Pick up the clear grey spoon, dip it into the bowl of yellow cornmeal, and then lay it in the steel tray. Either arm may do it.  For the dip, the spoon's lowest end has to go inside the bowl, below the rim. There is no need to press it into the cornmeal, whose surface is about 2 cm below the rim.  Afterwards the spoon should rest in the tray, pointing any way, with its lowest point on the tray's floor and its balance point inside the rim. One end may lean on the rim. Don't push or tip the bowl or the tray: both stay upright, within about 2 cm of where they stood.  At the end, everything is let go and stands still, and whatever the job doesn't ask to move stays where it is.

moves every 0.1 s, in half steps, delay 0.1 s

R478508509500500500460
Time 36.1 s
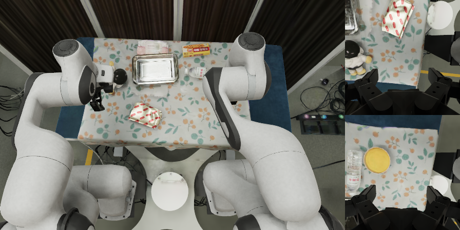C572 R555720347502600500504500400085e560634230 L431722341501600496506496400085e435634226

R453518517500500500460
R434526524500500500460
R437526525500500500460
R443522525500500500468
R441524524498500501478
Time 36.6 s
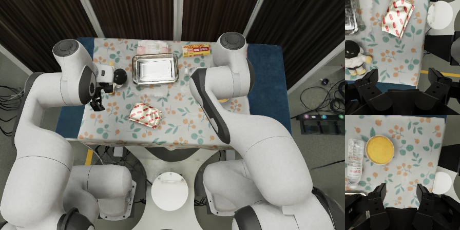C572 R540726352502600500505500400038e559631238 L431722341501600496506496400085e435634226

R439526524499500503488
R441526524
R442526523
R440528522
R439528524
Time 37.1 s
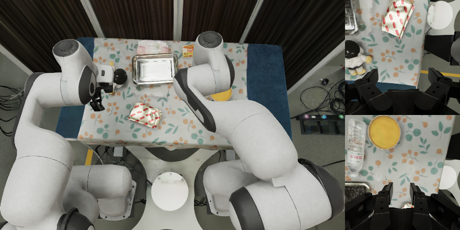C572 R526732357501600500505500400030e557628249 L431722341501600496506496400085e435634226

R441530524
R441528524
R441530524500498500500
R442530523
R442530523
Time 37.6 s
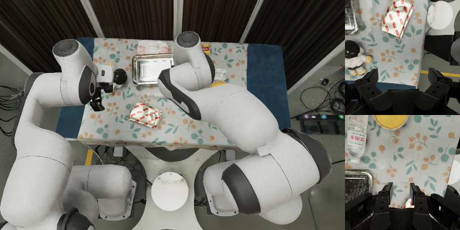C572 R511740363501600500506500400030e553626264 L431722341501600496506496400085e435634226

R442532523
R443532525
R445534524
R445532524
R444534522500498500500
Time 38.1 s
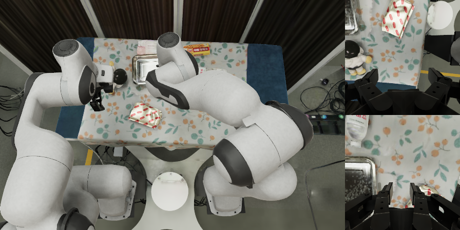C572 R494750369501600500506500400030e548629281 L431722341501600496506496400085e435634226

R444534522
R445536524
R445536524
R444538522
R446538521
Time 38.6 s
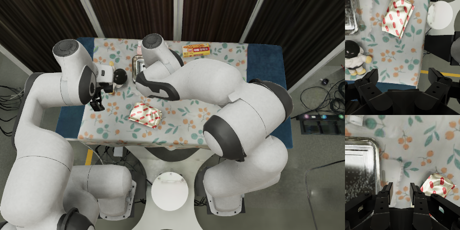C572 R482758373501600500507500400030e544633294 L431722341501600496506496400085e435634226

R446540521
R449540523501500502500
R454538520
R462532517
R469526514
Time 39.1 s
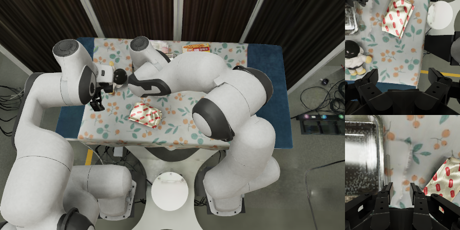C572 R468768378500600500507500400030e538640306 L431722341501600496506496400085e435634226

R483514511
R490514508
R490514506
R483518507
R485516506
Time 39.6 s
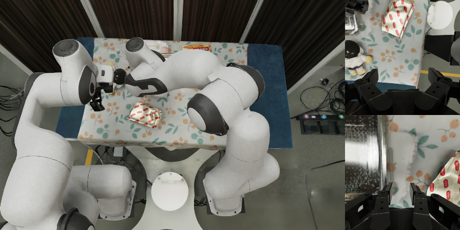C572 R465772379500600500507500400030e536644310 L431722341501600496506496400085e435634226

R490510508
R490510506
R490512506
R490512506
R495506504
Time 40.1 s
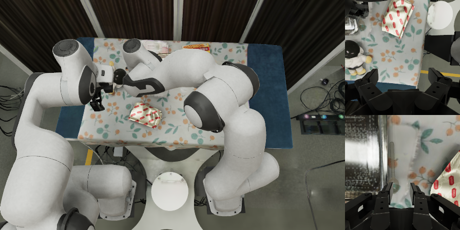C572 R463774380500600500507500400030e534646312 L431722341501600496506496400085e435634226

R497502503
hold
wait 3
R484524498
R466546496
R466560496
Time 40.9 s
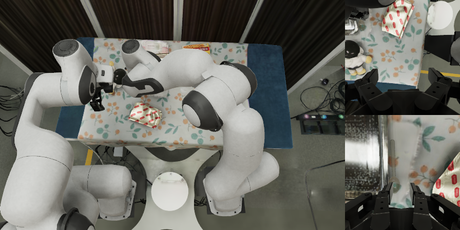C572 R458781380500600500507500400030e531649315 L431722341501600496506496400085e435634226

R481554501
R498536505
R497530503
R496522501
R498518501
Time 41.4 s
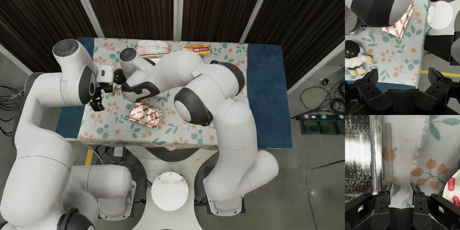C572 R457790380500600500507500400030e527655319 L431722341501600496506496400085e435634226

R501510502
R499508503
R500506500
R499506498
R501506491
R501506487
R502506478500500500491
R502506473499500498491
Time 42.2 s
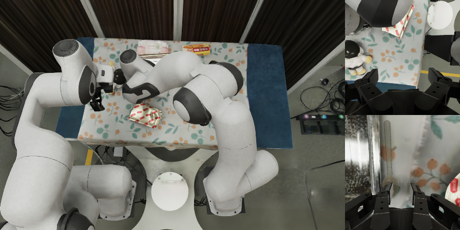C572 R456790379500600501507501400027e527655319 L431722341501600496506496400085e435634226

R504506473499500498489
R505508474497500499495
R506508478498500501495
R504508479
R504504483
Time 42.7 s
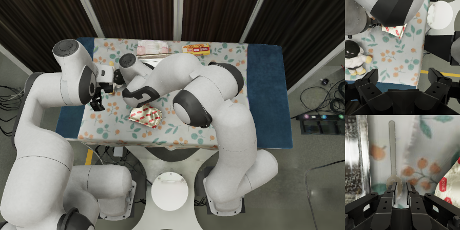C572 R457790375500600501507501400014e527653317 L431722341501600496506496400085e435634226

R503502486
R503492490
R501484493
R513468499500500500516
R524458506500498500516
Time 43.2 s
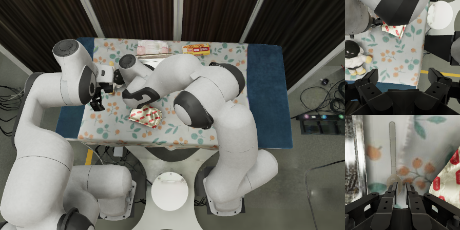C572 R458786374501600501507501400022e529651315 L431722341501600496506496400085e435634226

R544462508498496501512
R549470510
R533486506
R526490505498496501500
R525494503
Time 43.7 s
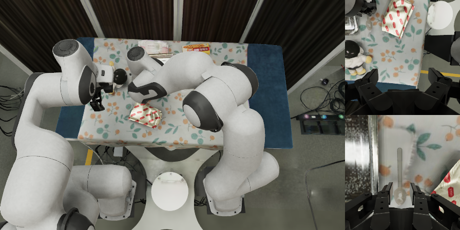C572 R466781376501600500510500401030e534646312 L431722341501600496506496400085e435634226

R535490507
R526492505
R513496499501498502500
R513498499
R519498503
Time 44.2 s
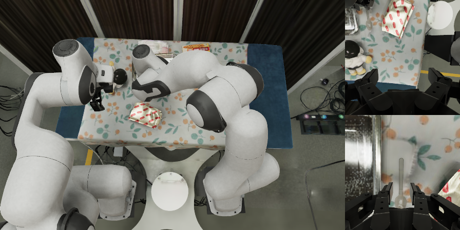C572 R473780378501600500511500401030e536645312 L431722341501600496506496400085e435634226

R517498504
R512498502500498500500
R513498501
R517496504
R512498502
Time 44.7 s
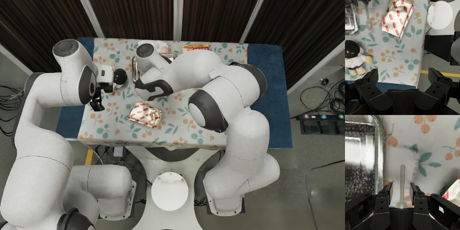C572 R477779380501600500512500401030e537644311 L431722341501600496506496400085e435634226

hold
R499500496
hold
hold
hold
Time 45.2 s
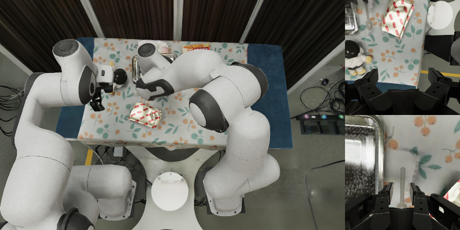C572 R477779379501600500512500401030e537645312 L431722341501600496506496400085e435634226

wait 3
R490520496
R479542491499500503500
R481554495
R493548503
R501526508
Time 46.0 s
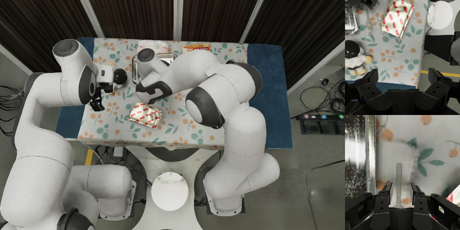C572 R474789378499600499512499401030e535648315 L431722341501600496506496400085e435634226

R499516503
R496512501
R499510503
R500508504501500497470
R500504504501500497470
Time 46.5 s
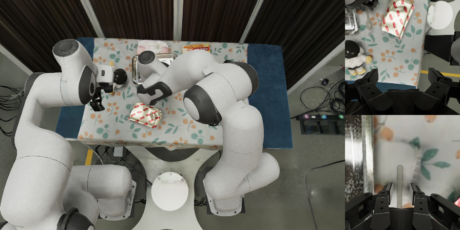C572 R474791378499600499512499401026e534649317 L431722341501600496506496400085e435634226

R499502503500500500474
R500502500500500500484
R503482501501500497492
R506460500500500496492
R517424500502500482492
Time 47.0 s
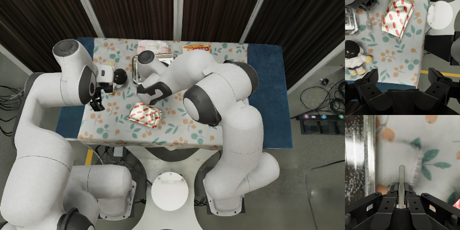C572 R475785378503600500512500401008e534647313 L431722341501600496506496400085e435634226

R525406497502500471492
R525408499504500468492
R523422499505500474492
R518464502503502486492
R508490503
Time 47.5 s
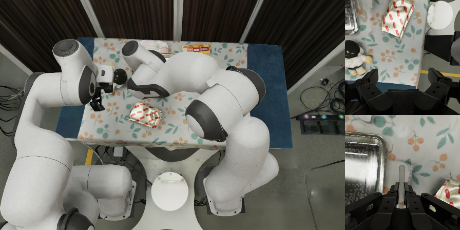C572 R480767378522597502512500401008e535641305 L431722341501600496506496400085e435634226

R499506503
hold
hold
hold
hold
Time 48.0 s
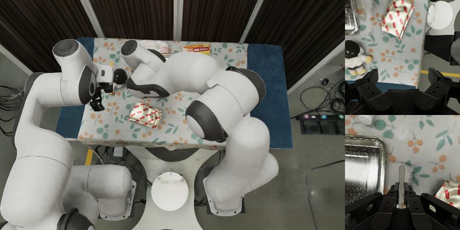C572 R480768378522597502512500401008e535640304 L431722341501600496506496400085e435634226

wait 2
R522492500
R542486498499500498492
R564480498500498496492
R568480497
R543488496
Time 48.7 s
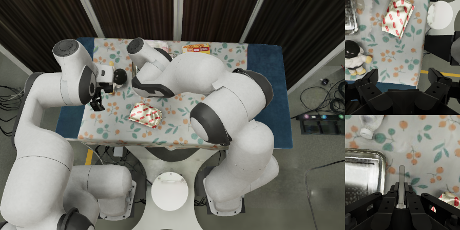C572 R493764378525597503512500401008e539637300 L431722341501600496506496400085e435634226

R546490497499500498492
R554488496500500496492
R572482497500500494492
R572482497502500495492
R568488497500498494492
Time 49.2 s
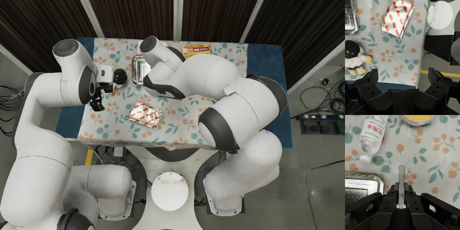C572 R508760378530595503511500401008e544633294 L431722341501600496506496400085e435634226

R568490497501498493492
R570488498501500493492
R571488495502500495492
R569492494500500496492
R570494498500498494492
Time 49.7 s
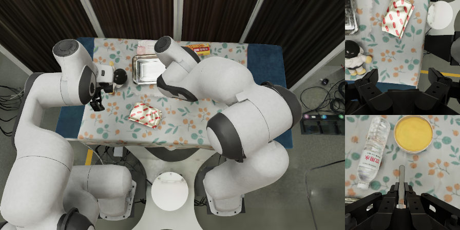C572 R525758377535594504511500401008e548630289 L431722341501600496506496400085e435634226

R570494498501498493492
R570496498501500493492
R569498496502500495492
R570502498500498496492
R570502498500498494492
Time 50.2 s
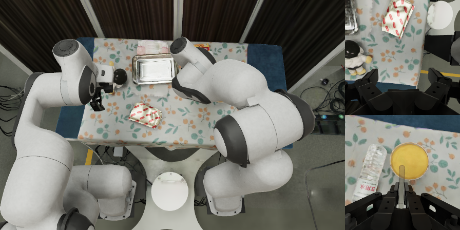C572 R543757377541591504511500401008e552629285 L431722341501600496506496400085e435634226

R569504496501500493492
R568508499
R568512497502498495492
R568518499
R564522498500498496492
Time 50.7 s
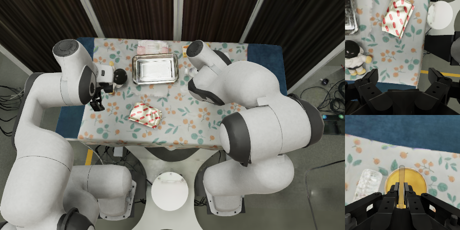C572 R562759377546588505512500401008e555629285 L431722341501600496506496400085e435634226

R558526499501500497492
R537518500
R522522500
R516524498
R521530498
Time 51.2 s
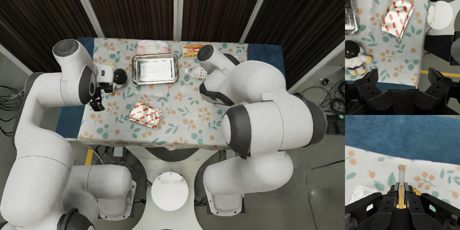C572 R572765376548588505512500401008e557629288 L431722341501600496506496400085e435634226

R517524500
R511516500
R508514499
R509514501
R509514501
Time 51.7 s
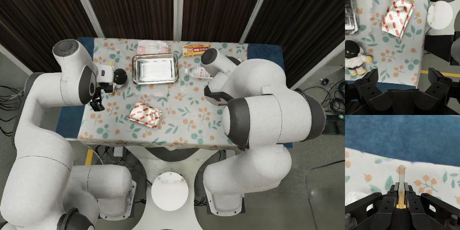C572 R575769376548588505512500401008e558631292 L431722341501600496506496400085e435634226

R509512501
R509510501
R504506500
R500504500
hold
